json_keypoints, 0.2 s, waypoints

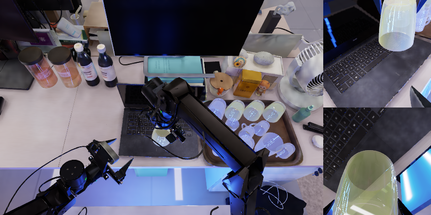R 305 -53 169, 6 5 -100, -76 -65 -8, 58. L 244 87 137, 69 -68 -27, -72 -68 -11, 87. Camera -4 -29 847, 51 -3 -86, -1 -100 2
{"right": {"points": [298.0, -59.6, 288.6, 334.5, -28.0, 171.9, 275.2, -78.9, 165.9]}, "left": {"points": [161.5, 167.7, 168.8, 205.1, 49.8, 130.6, 282.4, 123.3, 142.8]}}

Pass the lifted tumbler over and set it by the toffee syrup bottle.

{"right": {"points": [291.0, -20.5, 285.1, 311.1, -3.9, 166.6, 282.8, -27.9, 164.2]}, "left": {"points": [162.7, 161.3, 172.1, 205.6, 42.5, 135.5, 283.5, 115.3, 148.4]}}
